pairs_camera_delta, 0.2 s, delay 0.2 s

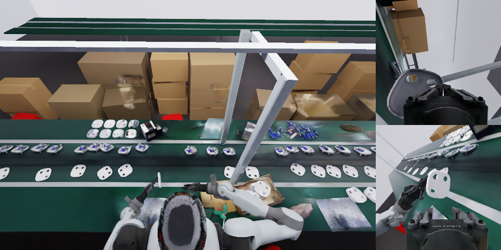R -29 431 1131, -89 11 45, 45 -1 89, 41. L -222 383 1169, 58 -72 38, 3 -45 -89, 3. Camera 1314, 1 -66 -75

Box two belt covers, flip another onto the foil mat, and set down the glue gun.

R: position x=-29 y=-10 z=+1 rotation rx=-6.0 ry=-3.1 rz=+3.4 grip=+2 | L: position x=+30 y=+9 z=-34 rotation rx=-2.2 ry=+9.7 rz=-15.0 grip=-3
